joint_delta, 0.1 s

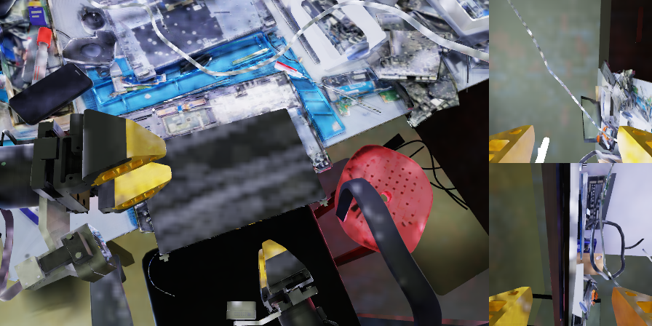R joints 81 139 53 75 67 -82, 215 3 30, 97 24 -8, 7 4 100, 56. L joints -19 87 49 38 74 90, 290 138 280, -4 -100 -1, -1 1 -100, 56. Camera 157 109 591, 35 -16 -92, -19 -98 10

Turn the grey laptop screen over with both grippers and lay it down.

done
